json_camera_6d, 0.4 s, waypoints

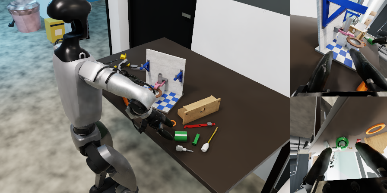R 102 140 1041, 71 58 41, 6 -62 78, 62. L -41 -77 1306, 94 33 -6, -16 30 -94, 40. Camera 783, 0 -80 -60
{"right": {"position": [0.102, 0.140, 1.041], "rotation": [-0.707, 0.529, 0.469, 0.056, -0.620, 0.783], "gripper": 0.062}, "left": {"position": [-0.041, -0.077, 1.306], "rotation": [0.293, -0.897, -0.331, -0.160, 0.295, -0.942], "gripper": 0.040}}

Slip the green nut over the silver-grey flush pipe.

{"right": {"position": [0.127, 0.159, 1.052], "rotation": [-0.700, 0.539, 0.468, 0.073, -0.599, 0.798], "gripper": 0.062}, "left": {"position": [-0.041, -0.077, 1.306], "rotation": [0.294, -0.897, -0.331, -0.161, 0.295, -0.942], "gripper": 0.040}}
